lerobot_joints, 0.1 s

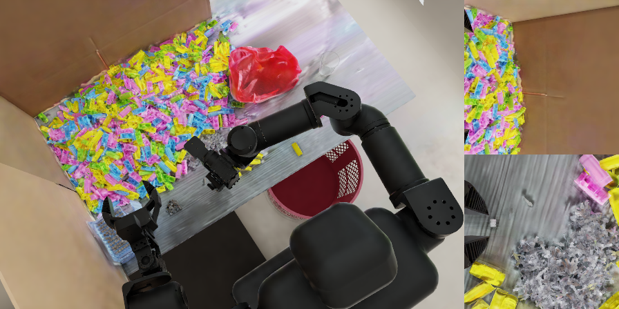R joints -86 -12 102 -86 -165 27 -72, 378 59 41, 0 0 -100, 24 -97 0, 23. L joints 2 20 28 -151 46 75 6, 471 297 252, 94 -14 -30, -14 -99 2, 94. Camera 147 167 1326, 22 -14 -97, -54 -84 -1
{"right_j1.pos": -85.5, "right_j2.pos": -11.5, "right_j3.pos": 102.3, "right_j4.pos": -86.4, "right_j5.pos": -164.6, "right_j6.pos": 26.7, "right_j7.pos": -72.1, "right_grip.pos": 25, "left_j1.pos": 2.5, "left_j2.pos": 20.5, "left_j3.pos": 28.1, "left_j4.pos": -151.3, "left_j5.pos": 46.4, "left_j6.pos": 74.9, "left_j7.pos": 6.0, "left_grip.pos": 100}

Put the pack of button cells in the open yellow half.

{"right_j1.pos": -85.0, "right_j2.pos": -10.7, "right_j3.pos": 102.3, "right_j4.pos": -85.8, "right_j5.pos": -164.7, "right_j6.pos": 25.5, "right_j7.pos": -72.2, "right_grip.pos": 23, "left_j1.pos": 2.5, "left_j2.pos": 20.5, "left_j3.pos": 28.1, "left_j4.pos": -151.3, "left_j5.pos": 46.4, "left_j6.pos": 74.9, "left_j7.pos": 6.0, "left_grip.pos": 100}
